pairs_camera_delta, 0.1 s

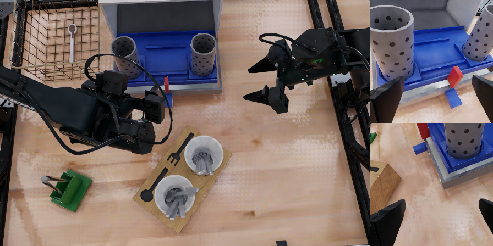R 158 -95 760, -78 16 60, 23 -82 52, 79. L -104 -86 721, 34 -57 75, 94 24 -24, 71. Camera 791, -1 -33 -94

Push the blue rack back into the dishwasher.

R: position x=+33 y=-55 z=+21 rotation rx=-2.6 ry=+14.9 rz=+12.9 grip=+1 | L: position x=+30 y=+4 z=+5 rotation rx=-12.9 ry=-4.7 rz=-3.3 grip=+1
